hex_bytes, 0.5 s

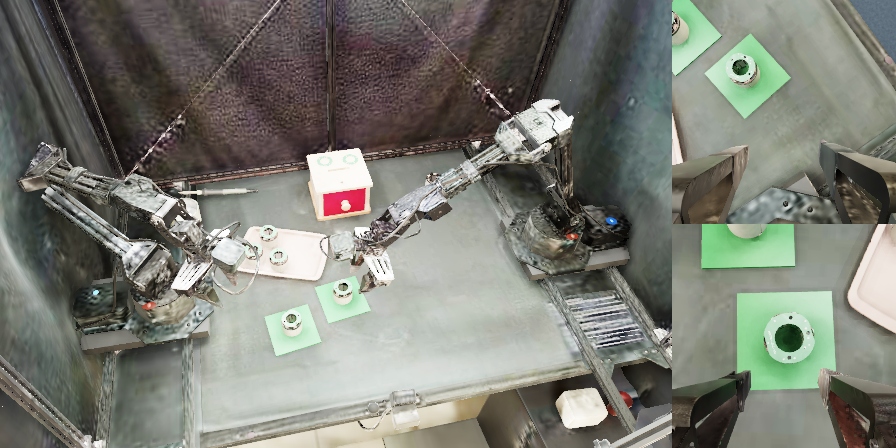R 51 971 683, -39 91 -12, -30 -1 95, 52. L -218 861 574, 36 92 -15, -39 1 -92, 52. Camera 1040, 0 75 66, 100 0 0

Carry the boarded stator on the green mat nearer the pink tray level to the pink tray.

7FC7FE8047FE7FC8080037BD81685D7F780682F000
